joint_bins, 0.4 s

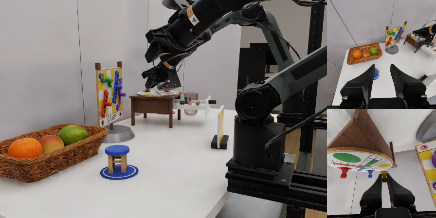R joints 34 119 -85 -64 42 -87, 496 -121 163, 73 -18 -65, 23 97 0, 12. L joints 10 38 -28 -35 35 43, 233 271 278, 82 -20 -54, -24 -97 0, 40. Camera -123 877 282, 48 -86 -18, -87 -49 0

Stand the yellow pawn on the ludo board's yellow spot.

127 130 133 120 124 137 18 128 128 128 128 128 128 102
